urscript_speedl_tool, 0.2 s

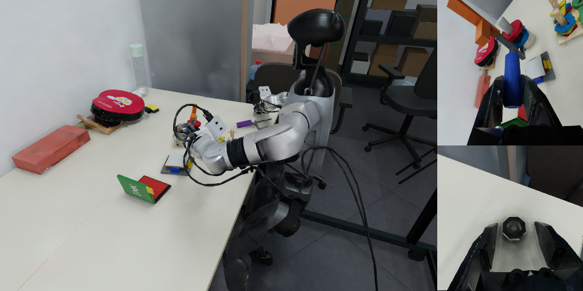R 201 609 1183, -15 61 78, 98 1 18, 47. L -84 434 670, -31 38 87, 57 81 -15, 20. Camera 627, 0 57 82, 100 0 0

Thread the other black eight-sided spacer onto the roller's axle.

speedl(in_tool([-0.005, 0.002, 0.002, -0.01, 0.02, -0.01]), a=5) # right
rq_move(233) # right
speedl(in_tool([0.000, 0.000, 0.000, 0.00, 0.00, 0.00]), a=5) # left
rq_move(231) # left
